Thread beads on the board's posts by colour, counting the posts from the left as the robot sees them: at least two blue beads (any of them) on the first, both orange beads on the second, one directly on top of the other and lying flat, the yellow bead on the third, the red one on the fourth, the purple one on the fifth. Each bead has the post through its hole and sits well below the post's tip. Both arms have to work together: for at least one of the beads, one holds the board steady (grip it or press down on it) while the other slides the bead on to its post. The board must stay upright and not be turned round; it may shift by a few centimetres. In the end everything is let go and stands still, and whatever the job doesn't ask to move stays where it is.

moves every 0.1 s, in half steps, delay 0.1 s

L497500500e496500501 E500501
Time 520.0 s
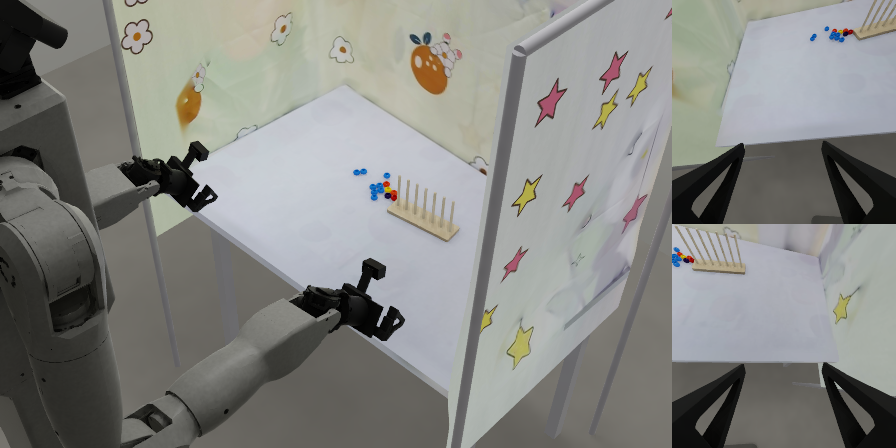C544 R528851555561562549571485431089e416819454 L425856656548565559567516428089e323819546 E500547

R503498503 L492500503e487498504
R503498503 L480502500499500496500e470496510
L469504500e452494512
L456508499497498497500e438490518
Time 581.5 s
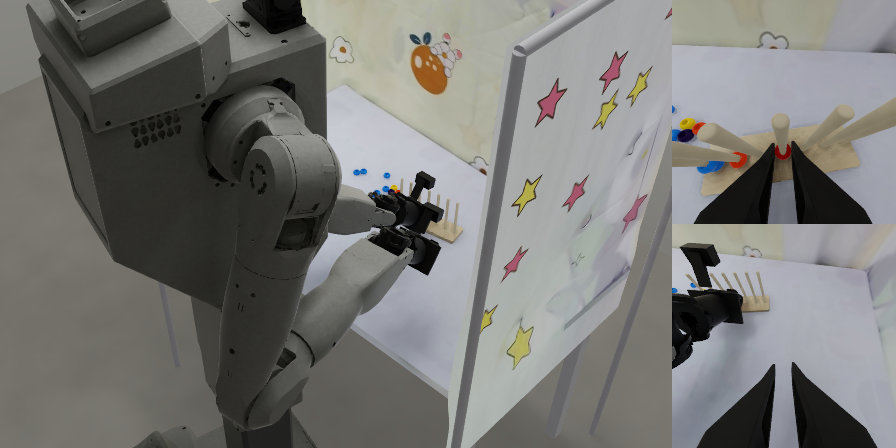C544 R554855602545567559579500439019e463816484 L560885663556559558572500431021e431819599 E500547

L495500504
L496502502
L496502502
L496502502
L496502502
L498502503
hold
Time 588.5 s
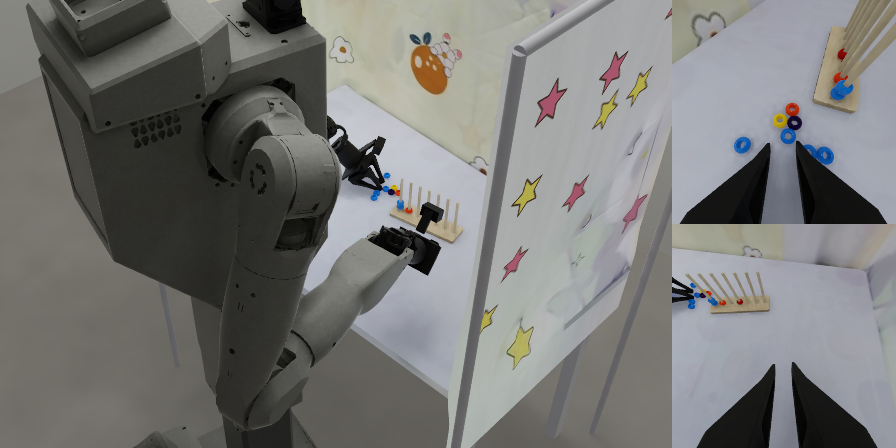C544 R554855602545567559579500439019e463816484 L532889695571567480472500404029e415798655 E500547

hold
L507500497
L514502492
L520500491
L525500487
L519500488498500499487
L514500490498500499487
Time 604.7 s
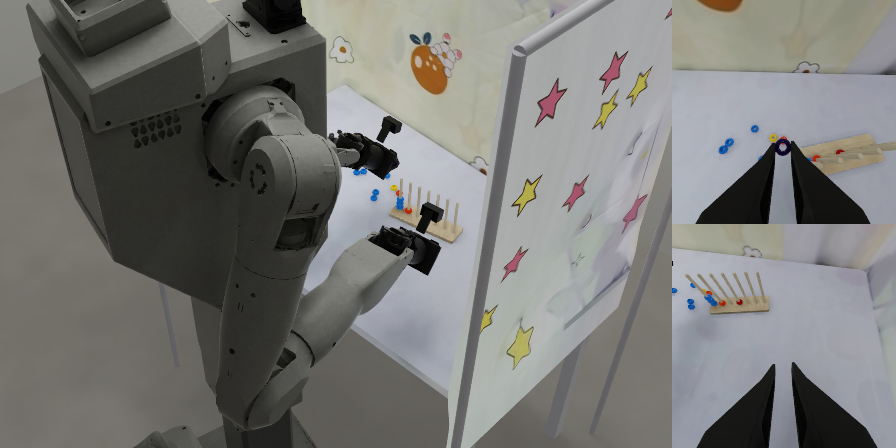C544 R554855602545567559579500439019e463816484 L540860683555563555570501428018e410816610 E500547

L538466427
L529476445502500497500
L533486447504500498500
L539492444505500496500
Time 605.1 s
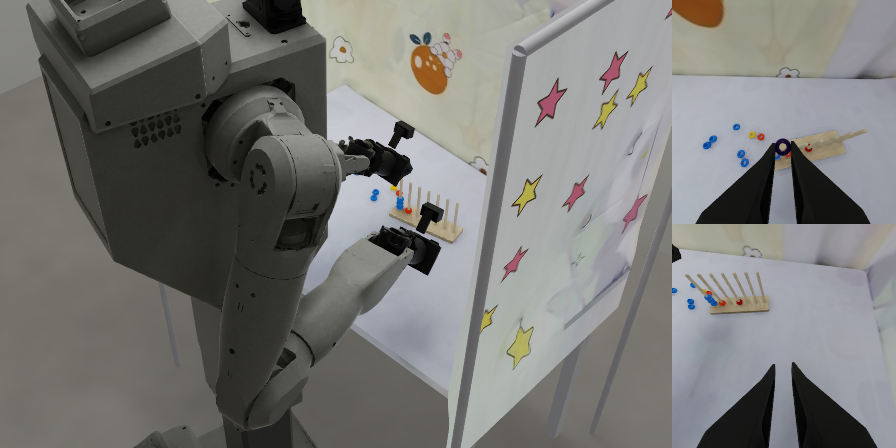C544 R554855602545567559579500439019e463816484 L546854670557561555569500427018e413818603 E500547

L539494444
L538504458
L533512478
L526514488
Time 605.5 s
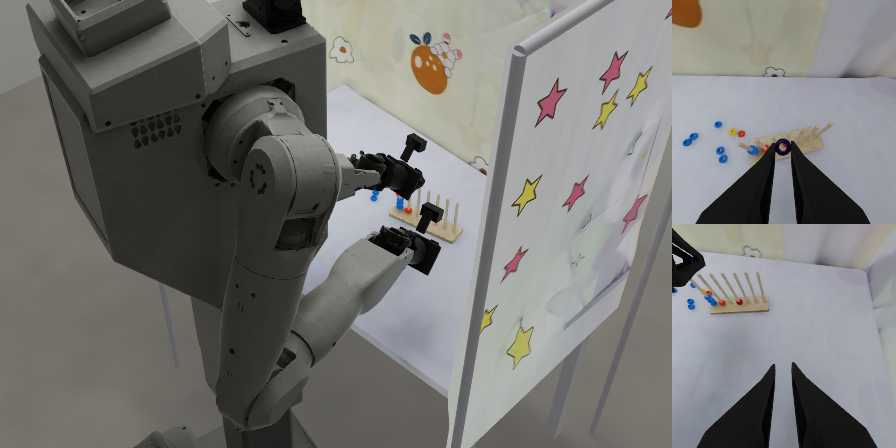C544 R554855602545567559579500439019e463816484 L553855659559560554568500427018e417819598 E500547

L523510489
L516506489
L515504495
L513504501
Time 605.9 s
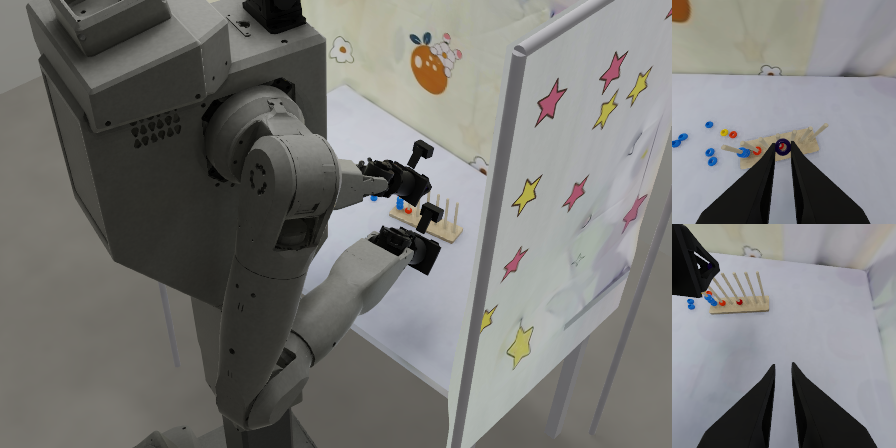C544 R554855602545567559579500439019e463816484 L557857657558560555569500427018e421819597 E500547

L516504505
L517502503
L515502502
L515502502
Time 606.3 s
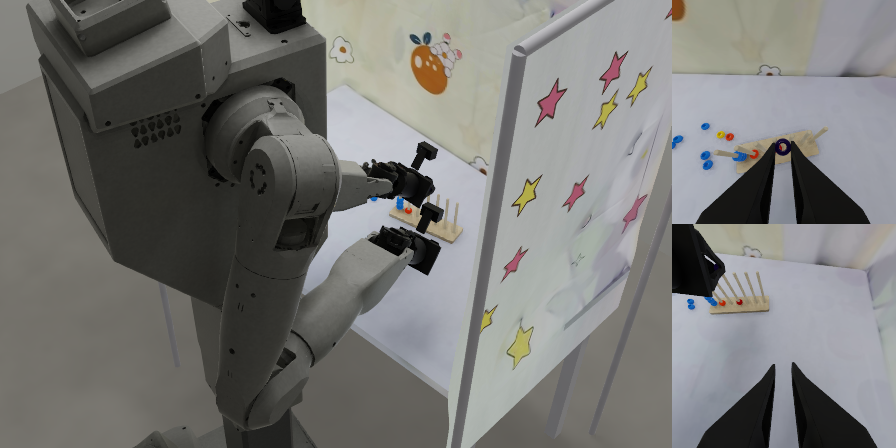C544 R554855602545567559579500439019e463816484 L559859658558560555569500427018e423819597 E500547

L511502502
L506498501
L502496501
hold
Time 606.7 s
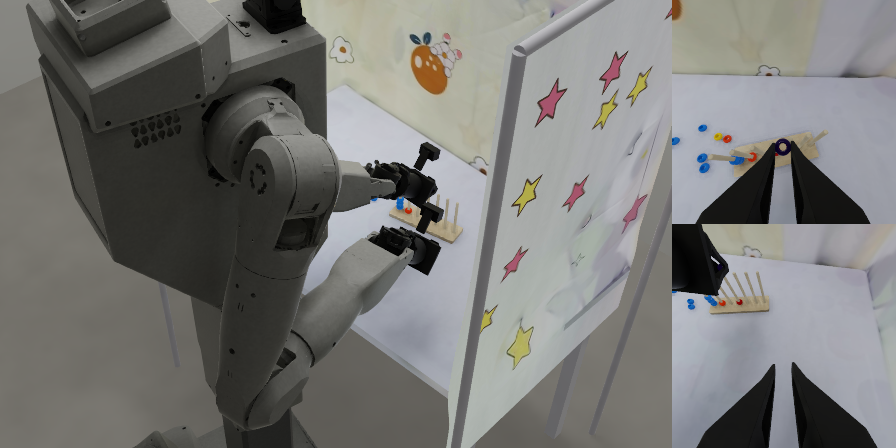C544 R554855602545567559579500439019e463816484 L560859659558560555569500428018e425819598 E500547

L502496501
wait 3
L506504499
L510506499
L514510500
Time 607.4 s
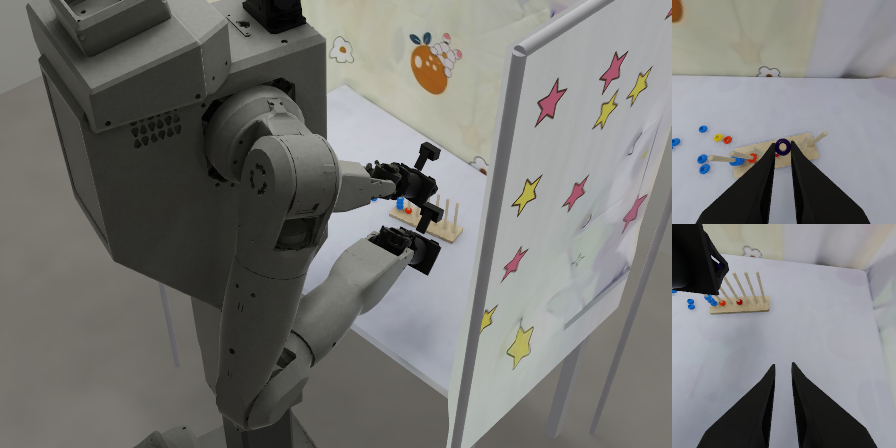C544 R554855602545567559579500439019e463816484 L561860659558559556569500428018e425819598 E500547

L516508501
L514508500
L514508500
L508506498
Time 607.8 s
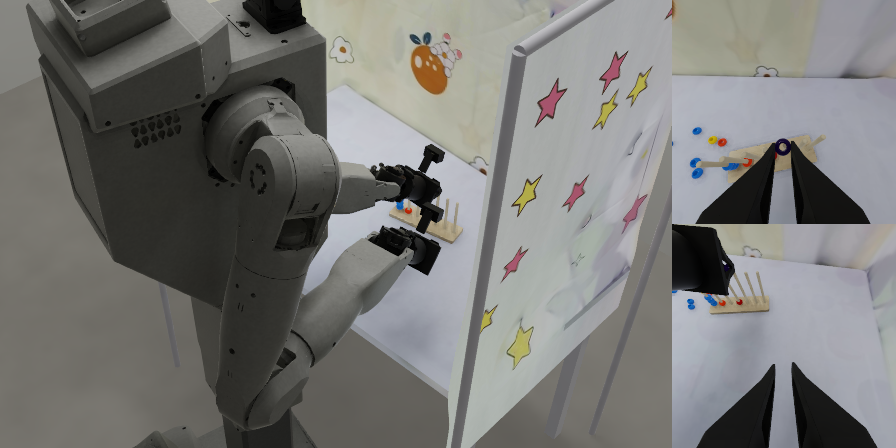C544 R554855602545567559579500439019e463816484 L563861659558559556569500428018e427819598 E500547

L504502500
hold
hold
L502506501
L502514501
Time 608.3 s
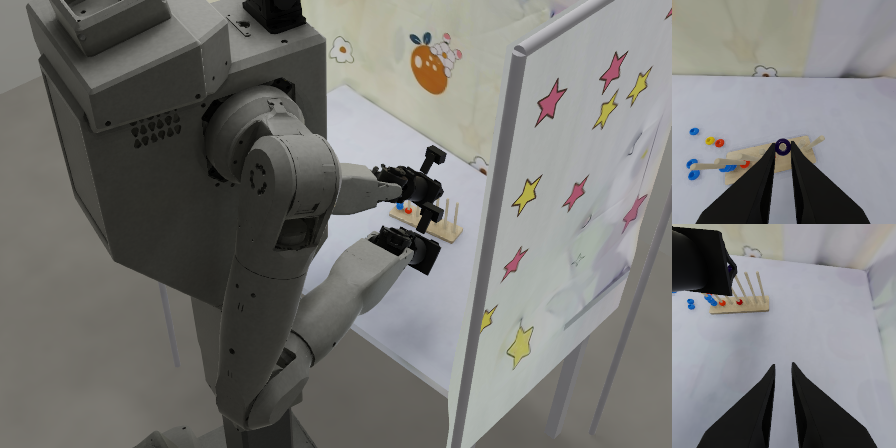C544 R554855602545567559579500439019e463816484 L564862659558559556569500428018e428819598 E500547

L500526500
L500536500
L500554500
L500564500
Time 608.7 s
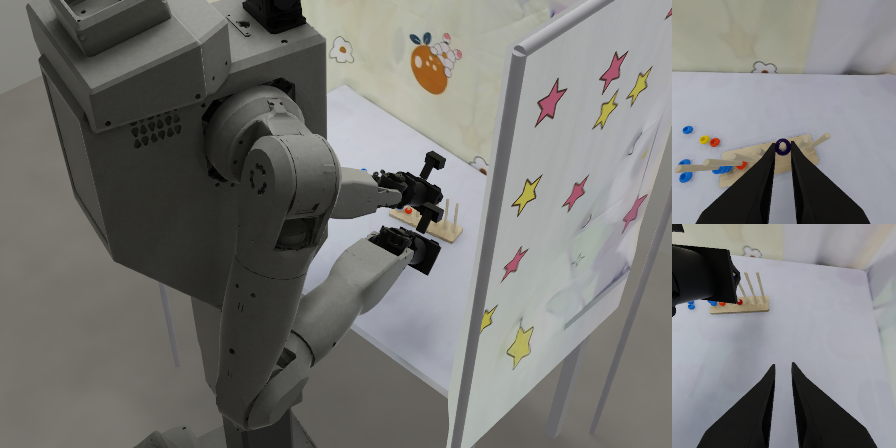C544 R554855602545567559579500439019e463816484 L564867659558559556569500428018e429819598 E500547

L498544499
L498538499
L501536498
L503540499
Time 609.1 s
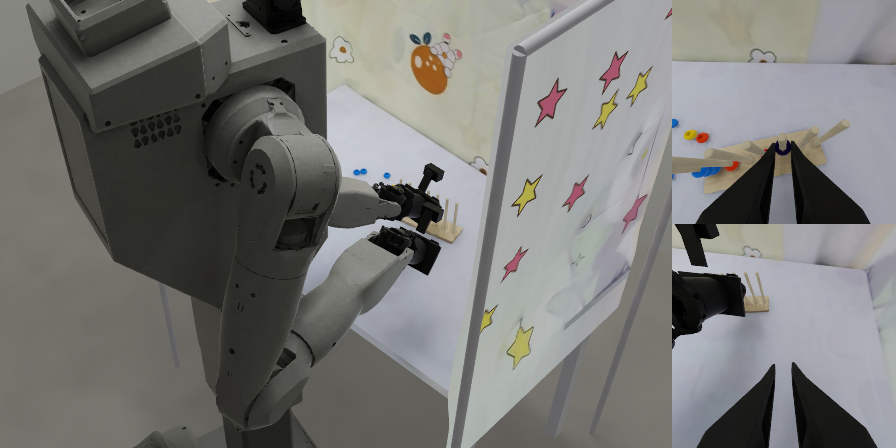C544 R554855602545567559579500439019e463816484 L564876659558559556569500428018e430819598 E500547

L500532500
L500522500
L502518501
L503518499
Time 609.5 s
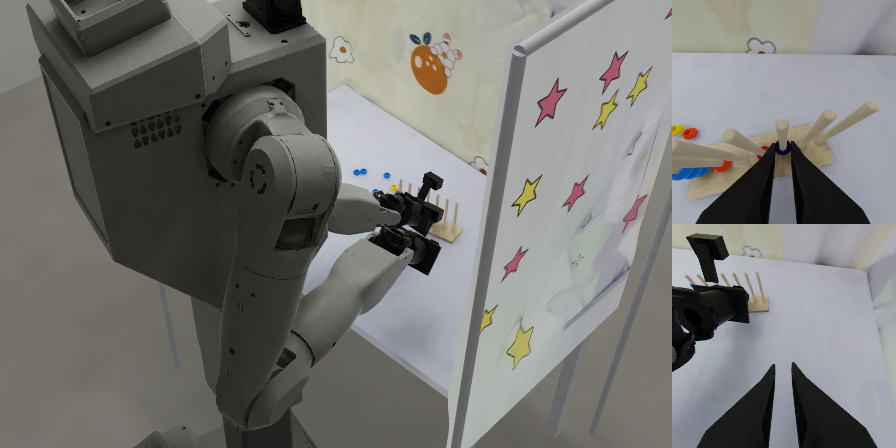C544 R554855602545567559579500439019e463816484 L564882659558559556569500428018e432819599 E500547

L501518498
L501516498
L500512500
L496506502500500500507
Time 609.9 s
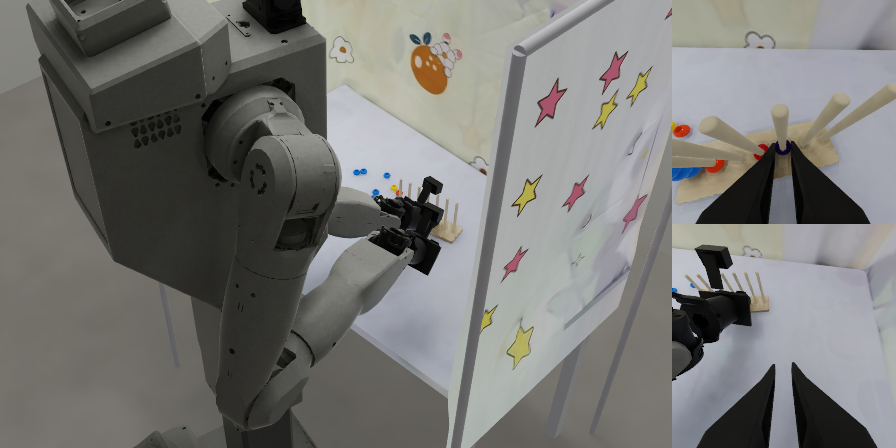C544 R554855602545567559579500439019e463816484 L564885659558559556569500428018e433819599 E500547

L494500506501500498507
L495500504501500498505
L495502504
L495502504
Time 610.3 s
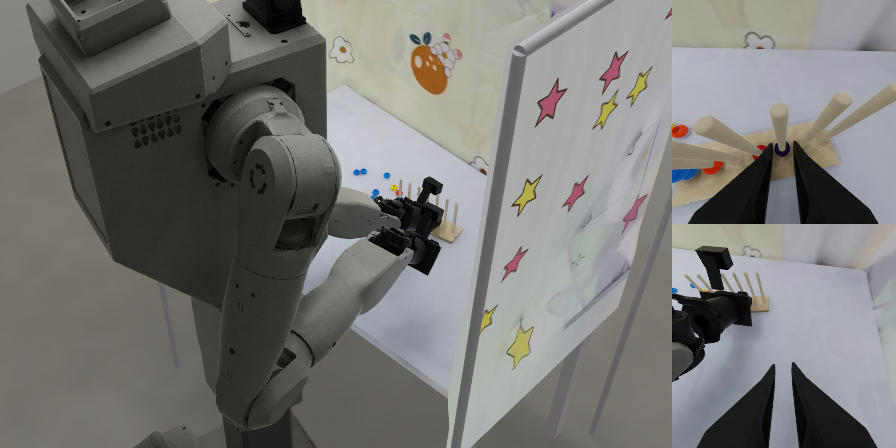C544 R554855602545567559579500439019e463816484 L564885659559559556569500428023e433819599 E500547

L495502504
L496502502
L498502503
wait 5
L483492485
L470484469
L443482479499502502500
L426486494498504503500
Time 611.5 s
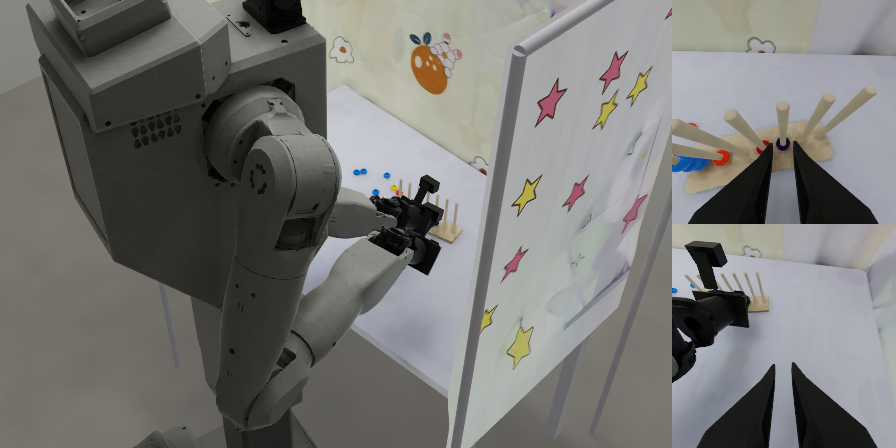C544 R554855602545567559579500439019e463816484 L561882657560558556569499427023e429819598 E500547

L440492505
L444494526500506504500
L442494532496512507500
L450488535498510503500
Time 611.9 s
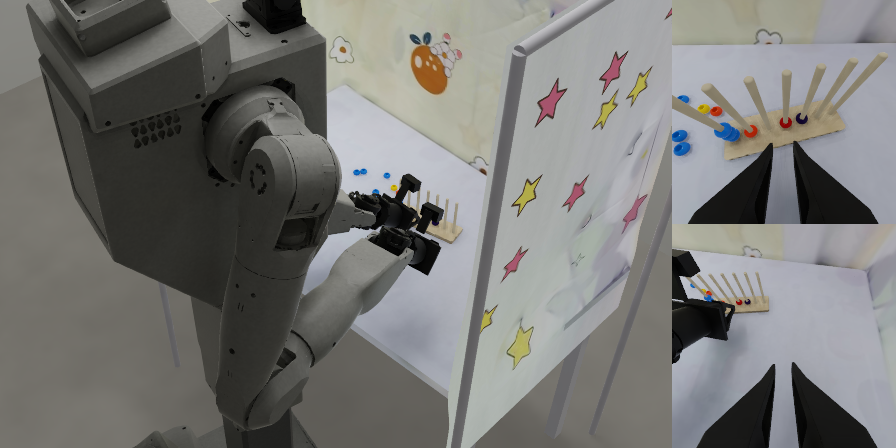C544 R554855602545567559579500439019e463816484 L550881657561560552565500424023e417818599 E500547

L445492551500508504500
L444500545496512507500
L453500534496512507500
L457498551500510504500
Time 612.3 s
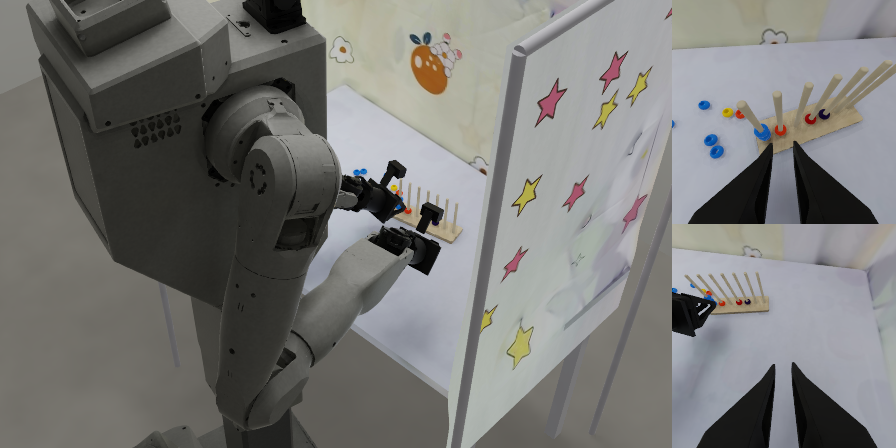C544 R554855602545567559579500439019e463816484 L541879666563563546559500419023e408816608 E500547

L460500560497512505500
L467500553497510505500
L483506562500510504500
L503514556498512503500
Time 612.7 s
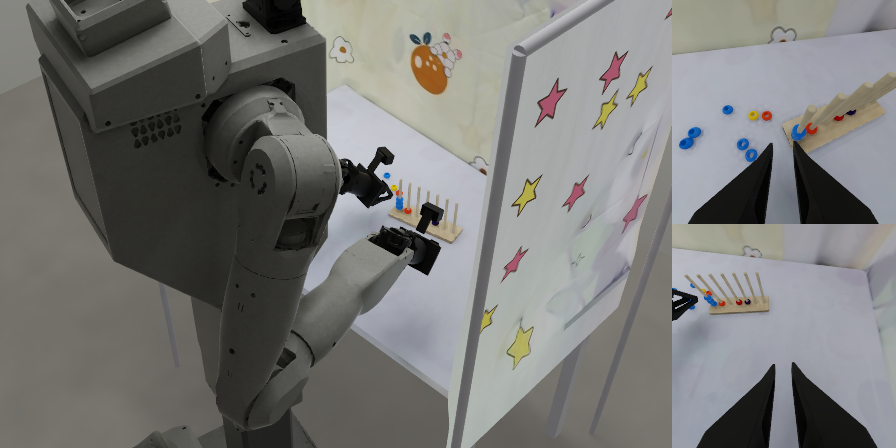C544 R554855602545567559579500439019e463816484 L534878678565565540551501414023e402812618 E500547

L508518552497510505500
L511502540
L516502527
L522508514
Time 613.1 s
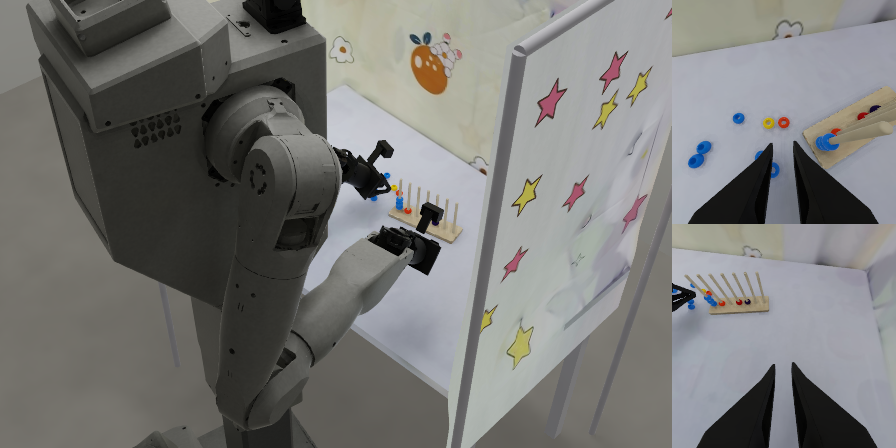C544 R554855602545567559579500439019e463816484 L535881685565567536547502412023e404811625 E500547

L524512510
L525506509
L522504506
L518506504
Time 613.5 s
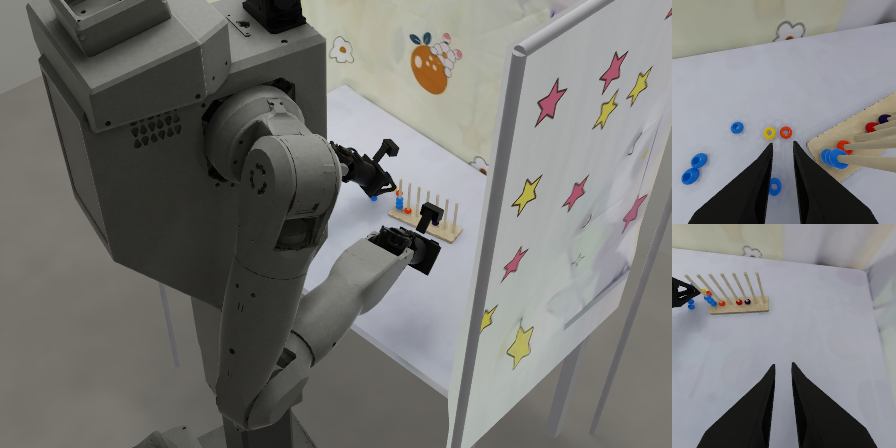C544 R554855602545567559579500439019e463816484 L539882687565567536547501412023e408812626 E500547

L514510500
L512514496
L510514495
L507510493
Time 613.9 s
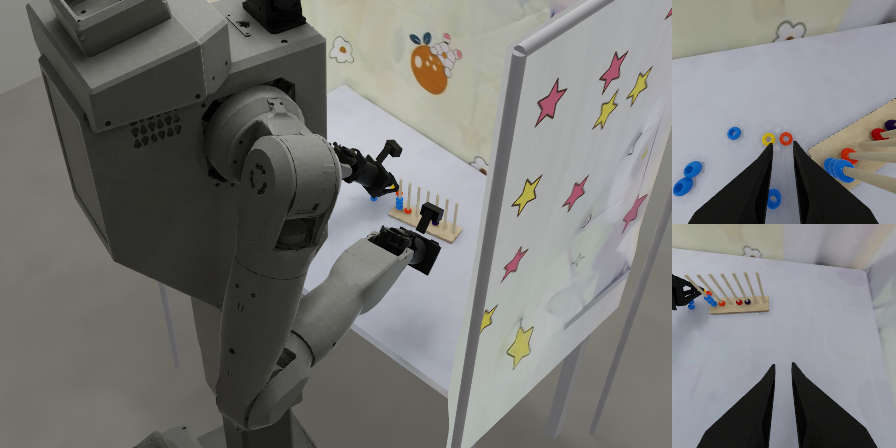C544 R554855602545567559579500439019e463816484 L540884688565567536548501412023e411812627 E500547

L506504494
L505500496
L505500496
L505500496
L504500498
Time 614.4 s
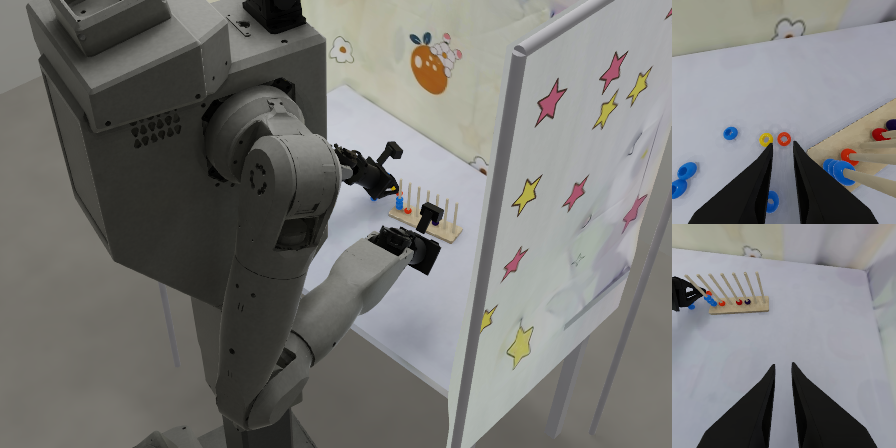C544 R554855602545567559579500439019e463816484 L541885688565567536548501412023e412812626 E500547

hold
hold
hold
L498510499
L496520500
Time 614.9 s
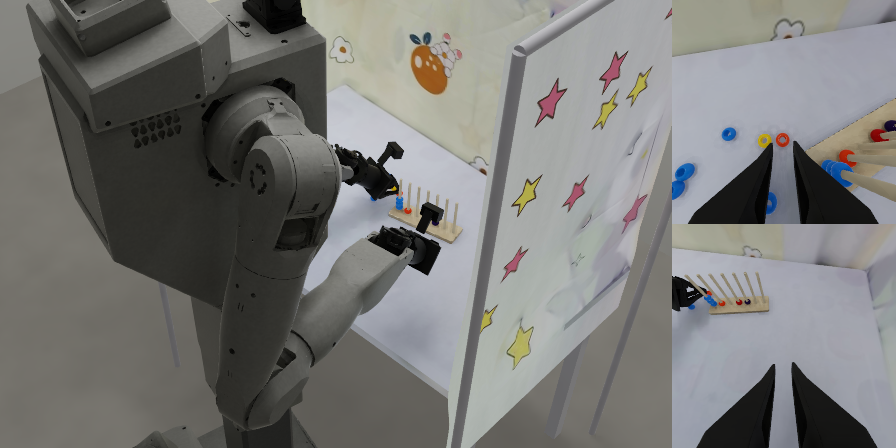C544 R554855602545567559579500439019e463816484 L541885688565567536548501412023e412812626 E500547

L498524499
L500522500
L511510505
L518502509
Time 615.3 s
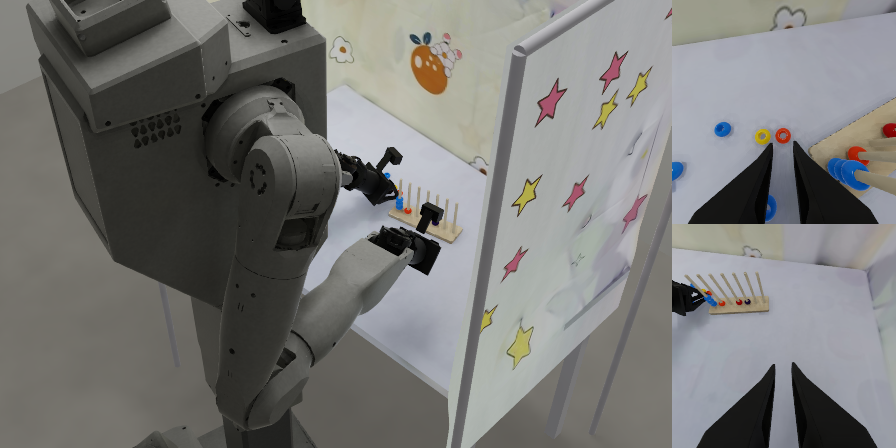C544 R554855602545567559579500439019e463816484 L541889688565567536548501412023e413813626 E500547

L520498510
L518500509
L510500504498502499493
L504500500498502499493
